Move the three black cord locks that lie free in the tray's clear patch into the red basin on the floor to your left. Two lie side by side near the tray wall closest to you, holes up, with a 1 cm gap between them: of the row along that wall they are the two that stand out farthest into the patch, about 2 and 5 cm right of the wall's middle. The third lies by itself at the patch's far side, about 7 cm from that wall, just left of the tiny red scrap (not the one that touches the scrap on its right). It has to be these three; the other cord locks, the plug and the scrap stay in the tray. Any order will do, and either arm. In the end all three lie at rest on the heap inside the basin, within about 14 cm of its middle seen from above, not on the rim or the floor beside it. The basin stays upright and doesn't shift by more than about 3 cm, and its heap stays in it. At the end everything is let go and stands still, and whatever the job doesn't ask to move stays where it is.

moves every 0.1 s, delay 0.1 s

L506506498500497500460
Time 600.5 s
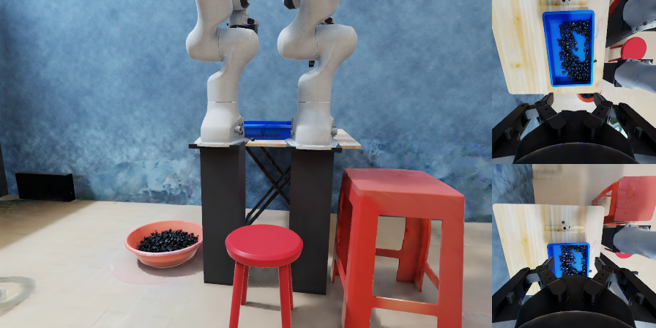C512 R571470610500600496486496401085e556384495 L491468623500600501484501401085e475385505

L511513496500494501460
L521524493500489501460
L530534490499485502466
L538547487499481502482
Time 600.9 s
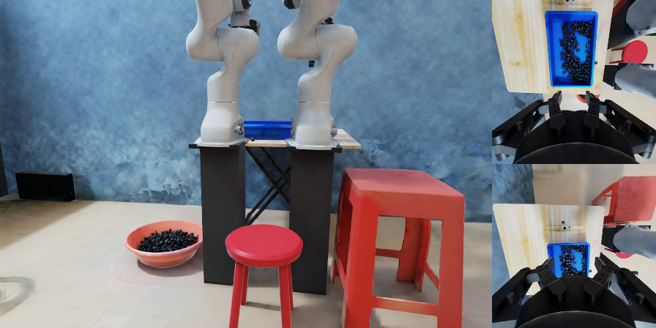C512 R571470610500600496486496401085e556384495 L494470622499600502490501400047e476385505

L543555486498478502491
L548565484498474503500
L551572483497472503500
L550575483497471503500
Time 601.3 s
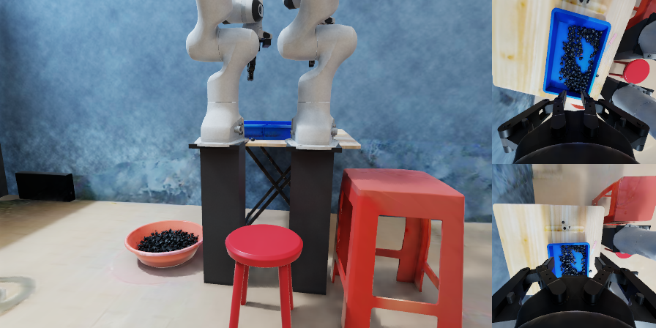C512 R571470610500600496486496401085e556384495 L507484618496600501514502401033e480383509

L548576484496471503500
L542571486496473502500
L537566488496476502500
L528558491496479501500
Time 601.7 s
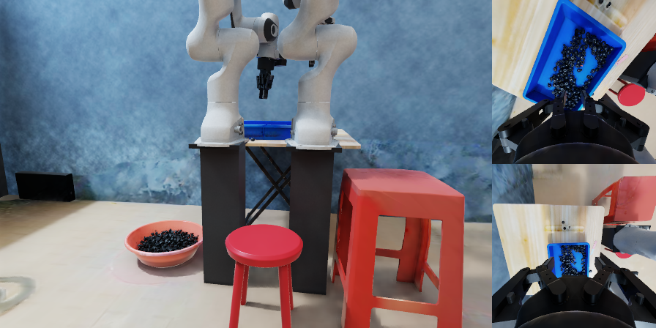C512 R571470610500600496486496401085e556384495 L521504614493600500541503409033e486378522

L522552493496481501500
L515545497497485500500
L511541500497488501500
L507533501498493501500
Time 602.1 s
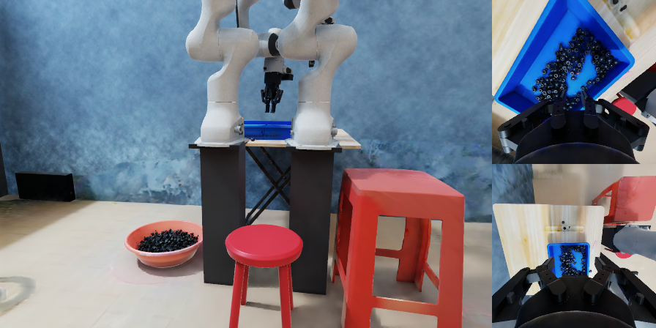C512 R571470610500600496486496401085e556384495 L528518611492600496557502418033e491377538

L506527502498496500500
L505518502
L504512502
L503507502
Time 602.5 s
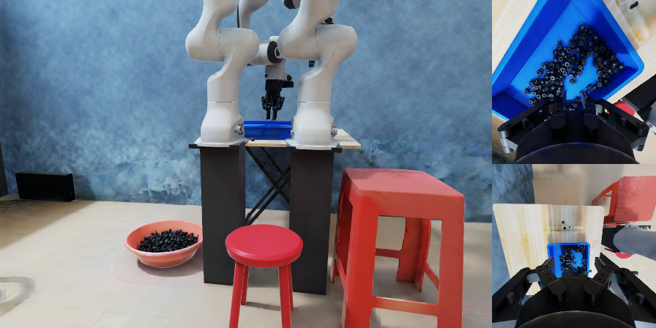C512 R571470610500600496486496401085e556384495 L529524611493600495561500421033e492377547

L502505502
L502505501
L501505501
L501505501
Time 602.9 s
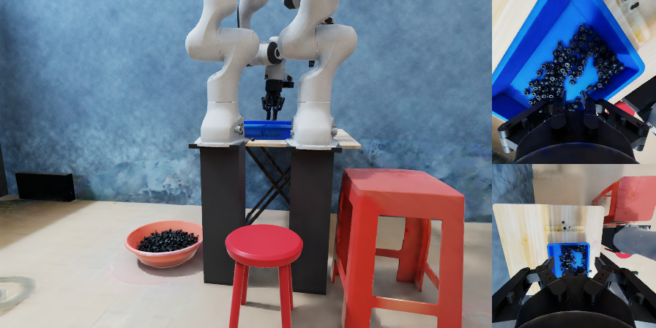C512 R571470610500600496486496401085e556384495 L529525611493600495561501421033e493377549

L501504501
L501503500
hold
hold
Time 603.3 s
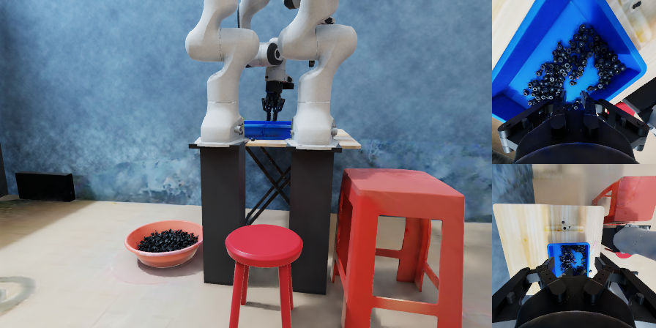C512 R571470610500600496486496401085e556384495 L529526612493600494561500421033e493377551

hold
hold
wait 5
L500508501500497501500
L501516502500494501500
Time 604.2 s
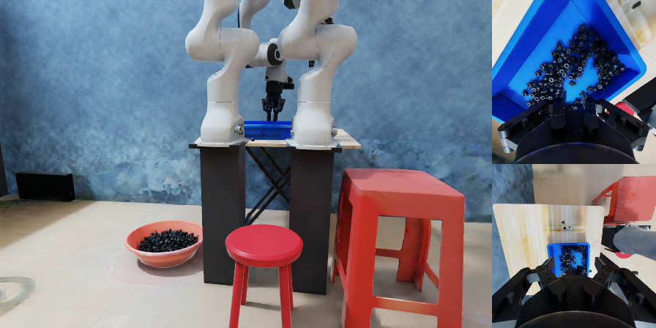C512 R571470610500600496486496401085e556384495 L529526612492600494561500421033e493377552

L502526503500492500500
L504533502498491499500
L504530500497493498500
L504528499496495498500
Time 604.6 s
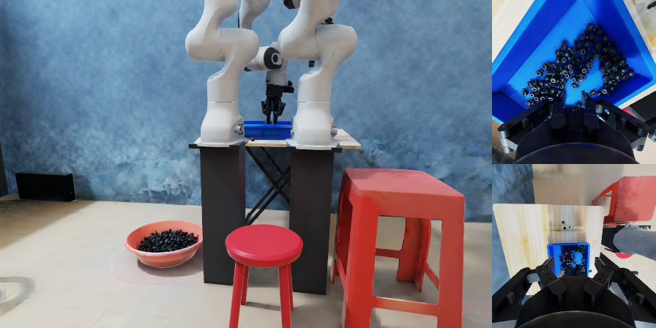C512 R571470610500600496486496401085e556384495 L529531613491600497566504425033e493378558

L502524500497497498500
L500519502
L499516501
L499515501
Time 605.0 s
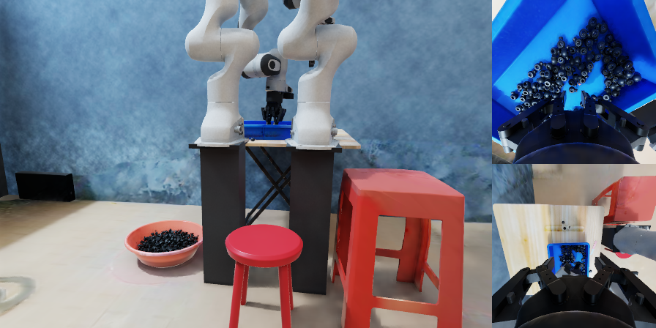C512 R571470610500600496486496401085e556384495 L530537612492600495569502427033e492381568

L499513500
L500512499
L500511499
L501510499
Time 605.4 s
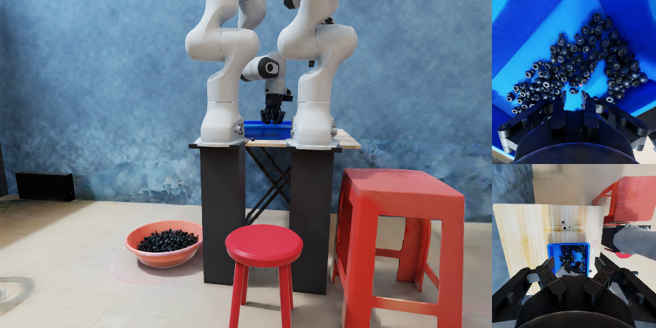C512 R571470610500600496486496401085e556384495 L529540612493600495569501428033e492382571

L500509499
L500508499
L500509499
L500507499
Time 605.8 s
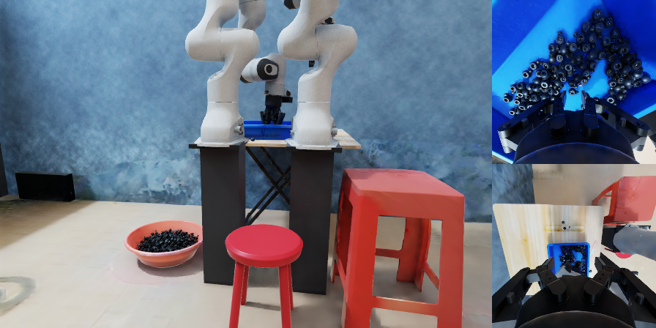C512 R571470610500600496486496401085e556384495 L529541612493600494569501428033e492383573

L501507499
L501505500
L501505500
L500505501
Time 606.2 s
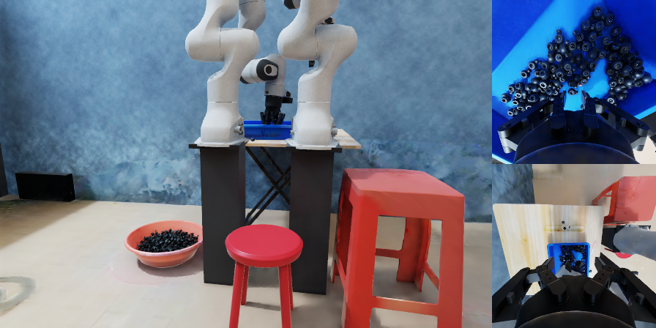C512 R571470610500600496486496401085e556384495 L529542611493600494569501428033e492383574

L500505501
L500504500
L501503500
hold
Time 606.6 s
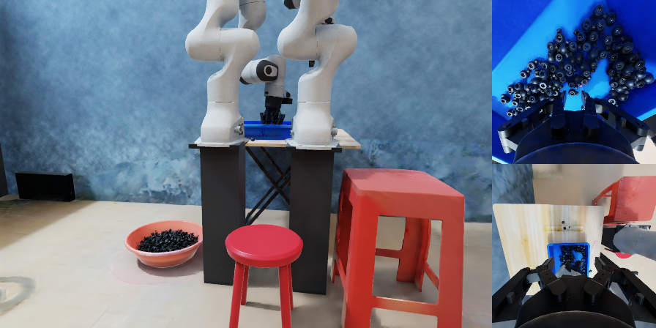C512 R571470610500600496486496401085e556384495 L529543611493600494569501428033e492384575

hold
hold
hold
hold
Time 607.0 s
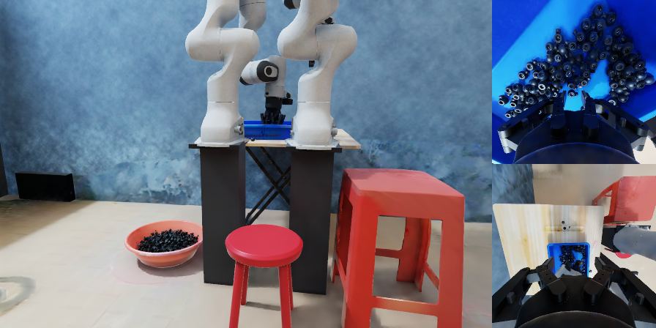C512 R571470610500600496486496401085e556384495 L529543612493600493569500428033e493384576

L499499500500501500467
L499499500500501500467
L499499500500501500469
L499499500500500500479
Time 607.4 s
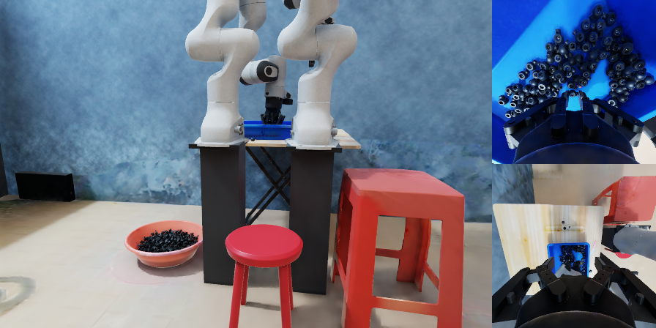C512 R571470610500600496486496401085e556384495 L529543612493600493569500428021e493384576

L499499500500500500479
L499499500500500500479
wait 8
L500492500
L500485501
L500474502
L499464502
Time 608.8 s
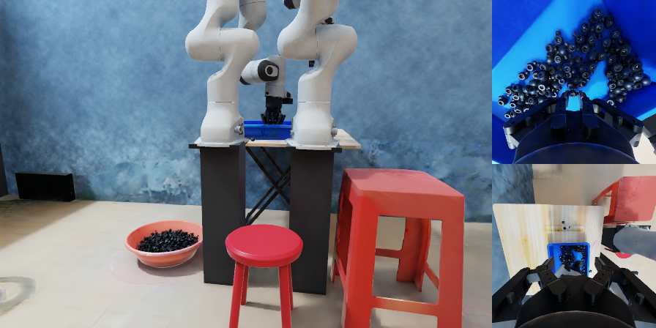C512 R571470610500600496486496401085e556384495 L530542612494600492570498428021e492383574

L498456503502502502490
L496453502502502503490
L489451505503503502490
L484450508502504502490
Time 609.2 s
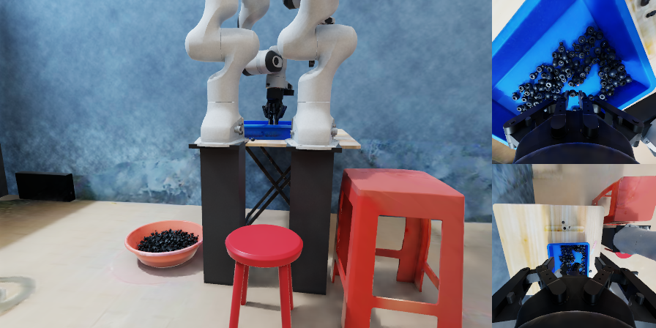C512 R571470610500600496486496401085e556384495 L531532614495600492569497428021e492379562

L469457519502509499490
L457463528502513498490
L441474540501517495490
L431484546500519494490
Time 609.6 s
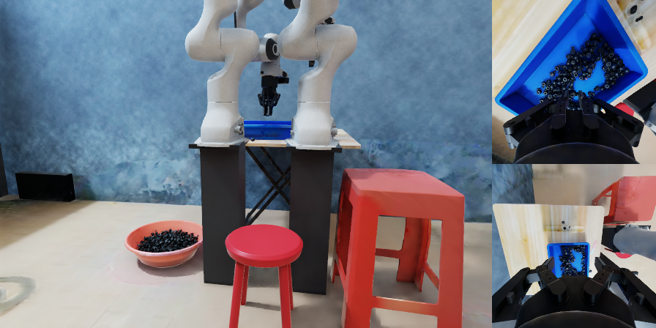C512 R571470610500600496486496401085e556384495 L523519621495600495561499421021e491377548

L425493547499520493490
L425498547499521493490
L424503542499522493490
L423507537498522493490
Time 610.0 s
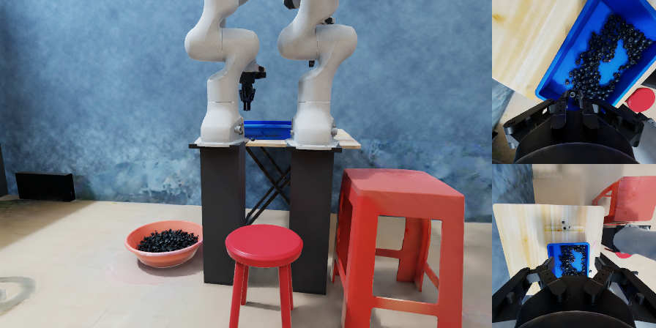C512 R571470610500600496486496401085e556384495 L498515635501600498543497410021e486376549

L420512527498523493490
L417514519497523493490
L416516508497522492490
L416516501497522492490
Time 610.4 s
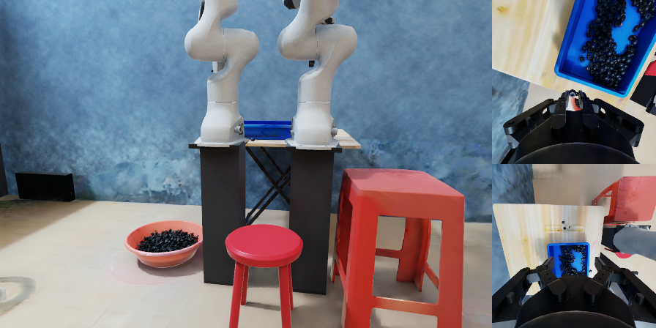C512 R571470610500600496486496401085e556384495 L471516641507600497519496402021e480377556

L420525493498522492490
L424533487498522491490
L436550480498523491490
L445564475498523491490
